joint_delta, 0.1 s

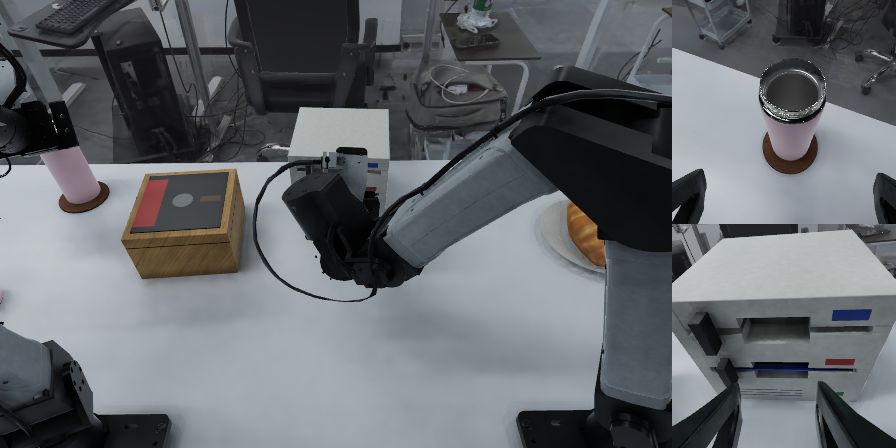R joints 60 110 52 26 55 30, 336 0 108, 95 2 -30, 0 -100 -5, 46. L joints 22 81 57 -14 0 0, 386 470 186, 72 30 -63, 38 -92 0, 98. Camera -178 0 563, 70 1 -71, 0 -100 -2

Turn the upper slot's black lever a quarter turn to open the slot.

R552667585807647279499 L500500500500500500501
